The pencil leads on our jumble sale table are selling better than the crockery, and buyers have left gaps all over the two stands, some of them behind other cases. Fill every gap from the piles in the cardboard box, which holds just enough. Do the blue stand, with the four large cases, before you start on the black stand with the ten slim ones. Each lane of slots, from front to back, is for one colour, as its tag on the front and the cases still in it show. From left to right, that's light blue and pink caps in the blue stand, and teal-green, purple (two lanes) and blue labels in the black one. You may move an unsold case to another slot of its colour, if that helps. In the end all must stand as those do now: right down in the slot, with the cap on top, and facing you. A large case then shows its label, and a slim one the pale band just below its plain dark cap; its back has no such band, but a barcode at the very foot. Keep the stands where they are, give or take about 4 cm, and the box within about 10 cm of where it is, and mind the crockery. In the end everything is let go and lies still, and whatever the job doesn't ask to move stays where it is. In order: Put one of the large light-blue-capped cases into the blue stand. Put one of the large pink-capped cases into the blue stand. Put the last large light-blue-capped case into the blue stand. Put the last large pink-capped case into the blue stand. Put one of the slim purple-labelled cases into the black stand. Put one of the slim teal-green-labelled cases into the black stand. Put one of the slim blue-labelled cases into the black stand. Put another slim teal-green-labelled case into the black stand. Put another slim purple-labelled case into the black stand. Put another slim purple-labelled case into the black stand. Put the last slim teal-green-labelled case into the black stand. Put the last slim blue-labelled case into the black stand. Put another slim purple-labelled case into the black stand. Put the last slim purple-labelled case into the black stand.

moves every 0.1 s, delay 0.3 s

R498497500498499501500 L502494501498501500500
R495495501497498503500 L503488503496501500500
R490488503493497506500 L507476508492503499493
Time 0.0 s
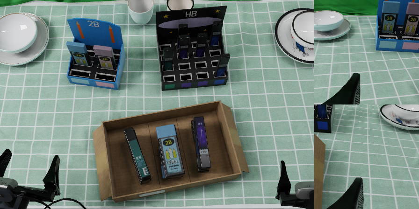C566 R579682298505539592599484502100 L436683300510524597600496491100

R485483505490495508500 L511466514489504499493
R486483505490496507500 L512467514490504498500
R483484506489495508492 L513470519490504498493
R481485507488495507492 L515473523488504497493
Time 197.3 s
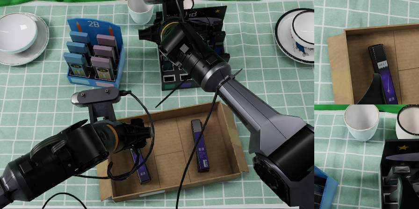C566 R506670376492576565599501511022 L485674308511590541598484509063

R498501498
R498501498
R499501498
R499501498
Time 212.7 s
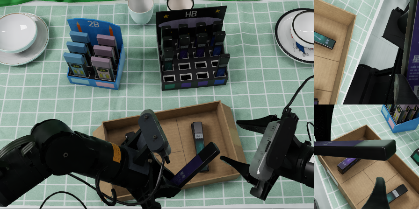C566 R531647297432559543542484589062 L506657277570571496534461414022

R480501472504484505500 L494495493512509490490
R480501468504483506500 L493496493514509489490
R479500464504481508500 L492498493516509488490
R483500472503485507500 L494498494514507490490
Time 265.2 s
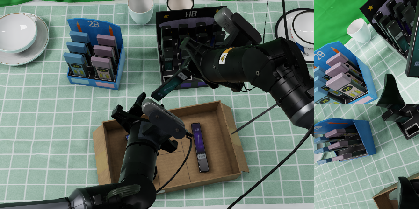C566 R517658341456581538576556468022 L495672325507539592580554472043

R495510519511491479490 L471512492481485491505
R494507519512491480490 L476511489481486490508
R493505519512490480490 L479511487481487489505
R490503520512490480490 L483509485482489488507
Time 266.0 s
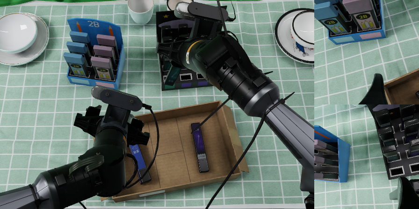C566 R513662354482583553597523496022 L477678319489571569595527487062

R490515509507495491490 L503499484488495486500
R493518505504497496490 L504499487490497489500
R495520502502498497490 L504498490492498491500
R496515500 L504499494495499494500
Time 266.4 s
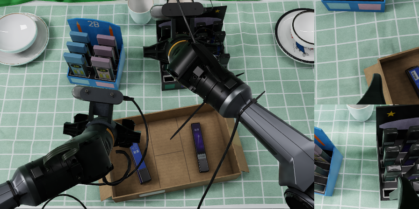C566 R509663359492578563600504508022 L475678314494584555599510495063

R497513499 L505497494496499493500
R497512498 L505496493496499492500
R497513498 L506495492495499491500
R497514498 L507495492495499491500
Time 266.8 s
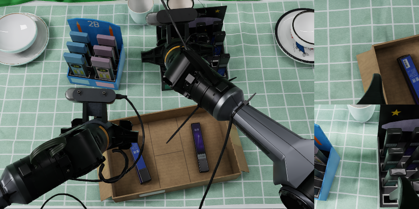C566 R508668360493576565599501510022 L475678311499588547600501499063

R498511498 L507496495496500493500
R498508498 L506496495497500493500
R498506498 L506496495497500493500
R498505498 L506496496498501495500
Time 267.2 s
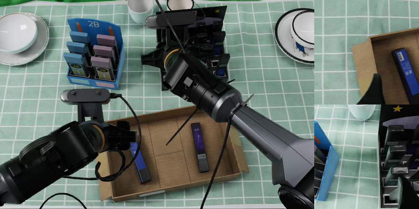C566 R508670360493576565599501510022 L476676309504590543600494502063

R498505498 L506497498499501496500
R498505498 L505498500500502498500
R499505498 L504498500
R499503499 L504498500
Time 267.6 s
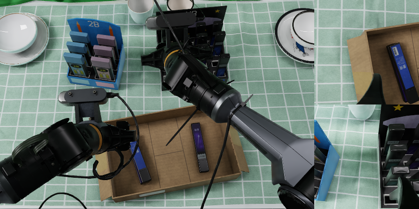C566 R508671360493576565599501510022 L477675307508591540599490504063

L503499500
L503499500
L503499500
L502499500
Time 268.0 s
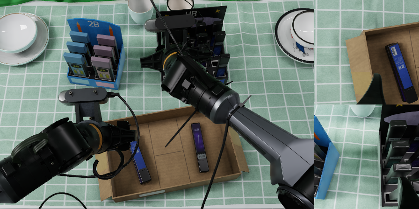C566 R507672360493576565599500510022 L477675307508591540599489503063

L502499501
hold
hold
hold
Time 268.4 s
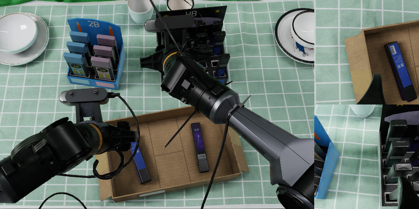C566 R507672360493576564599500511022 L477675307509591539599489503063

hold
hold
R500501499
R499503499
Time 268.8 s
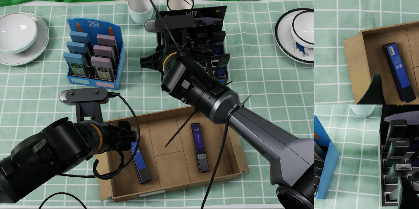C566 R507672360493576565599500511022 L478675307510591540599488502063

R499506499
R499509498
R500508499
R500509499
R500509500
R500509500
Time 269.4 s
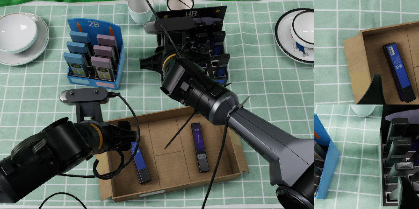C566 R507673360493576565599501510022 L478675307510591540599488502063

R500510500
R500510499
R500510499
R500510499
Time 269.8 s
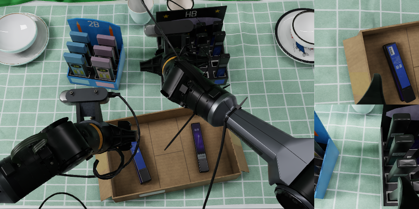C566 R507675360493576565599501510022 L478675307510591540599488502063

R500510500
R500510500
R500510500
R500510499
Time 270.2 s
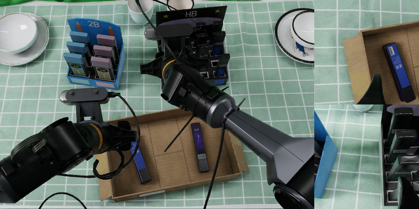C566 R507678360493576565599501510022 L478675307510591540599488502063

R500510499
R500510499
R500510500
R500510500
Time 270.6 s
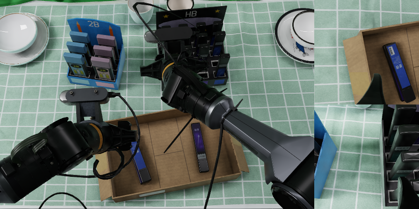C566 R507681360493576565599501510022 L478675307510591540599488502063

R501507499
R501504499
R501502499
hold
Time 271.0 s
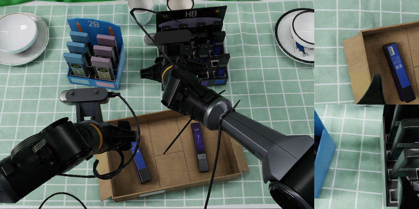C566 R507683360493576565599501510022 L478675307510591540599488502063

hold
hold
hold
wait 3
R500501500500500500514 L502502500499498499500
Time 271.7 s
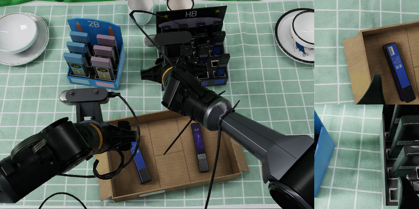C566 R507684359493576565599500510022 L478675307510591540599488502063

R500500500500500500511 L504503499497497499500
R500494498500500500509 L509507499493493497500
R501488496 L513512499490490497500
R507476493 L516516498487487497500
R514463491499502500500 L516518497485485497500
R515463492 L512516496487487498500
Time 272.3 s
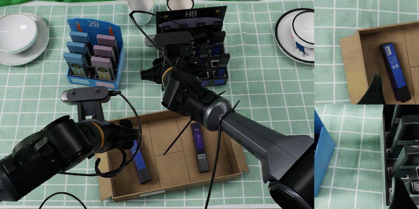C566 R507684359493576565599500511033 L480675308511592538599486506063

R523465494 L510515496489489499500
R531468496498501501500 L508514496490491500500
R537467498 L508513497490491500500
R530477498 L505511497492493501500
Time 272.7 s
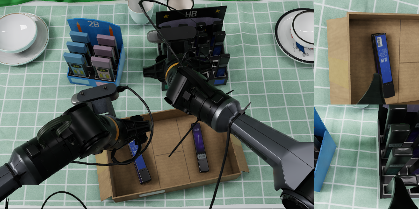C566 R509676357493576564599500511033 L486678308511595528596482521063

R531482495497500501512 L503509497494494501500
R535485491497499501512 L501508497495496502500
R541484490497499501506 L501507496495496502500
R531486492 L501507497495497502500
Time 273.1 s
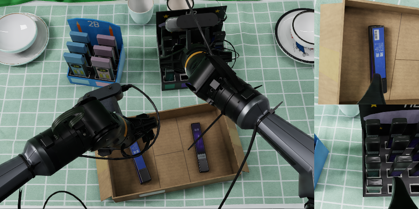C566 R518666356492577564599502511035 L489681308511597522594482530063

R527490492499499502517 L499506497496498502500
R525495491500499502517 L498505497497499502500
R524497492500499502509 L498505497497499502500
R520495494 L498504497498499502500
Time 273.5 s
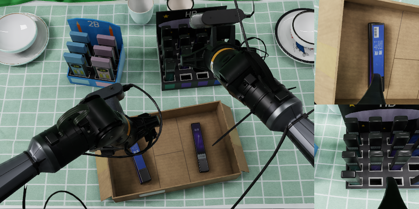C566 R528662354490578562599503512048 L490682308511597520593483534063

R516494495 L498505497498499502500
R513494496502499502500 L498504498498499502500
R508495498 L498503498
R507495498 L499502499
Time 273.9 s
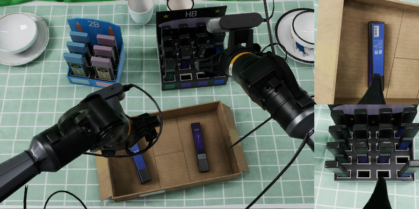C566 R535662352489579561599504513061 L490682308511598519592483534063

R508496498
R509496498
R510497498502500503500
R507496498502500503500
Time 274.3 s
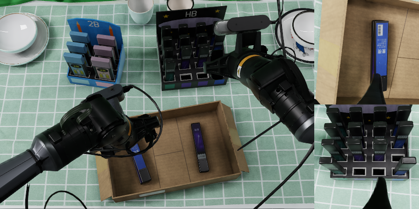C566 R538662350488578561599504514061 L489683307509598518592485535063

R505496499
R502495500
R502495500
R502495500
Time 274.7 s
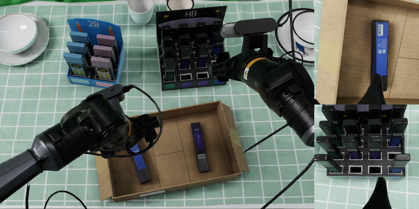C566 R540663350487578561599505514061 L489683307509598518592485535063

R502494501
R501495501
R500497501
R500498501
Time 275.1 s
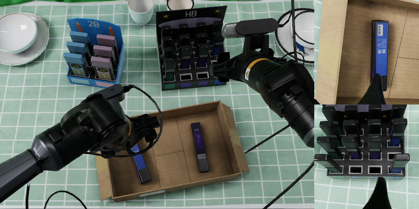C566 R541662349487578562599506514061 L489683307509598518592485535063

R500498501
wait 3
L500506501498500502493
L500512503497500503493
L499526504494500506481
L499536505492500508485
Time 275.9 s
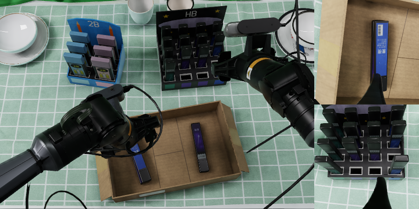C566 R541662350486577562599506514061 L489683307509598517592485535062

L499536505491500508493
L499537504492500507500
L499538503493501506500
L500530502495501504500
